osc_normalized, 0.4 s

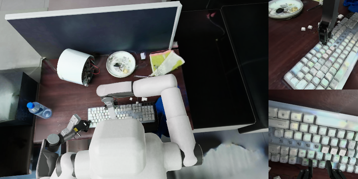R 318 101 47, -2 0 -100, -17 99 1, 28. L 246 250 33, 49 -57 -65, -76 -65 0, 0. Camera 5 -33 1188, 35 -2 -94, -9 -100 -2

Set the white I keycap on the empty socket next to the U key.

[0.319, -0.058, 0.002, -0.008, 0.004, 0.256, 0.18, 0.000, 0.000, 0.000, 0.000, 0.000, 0.000, 1.00]
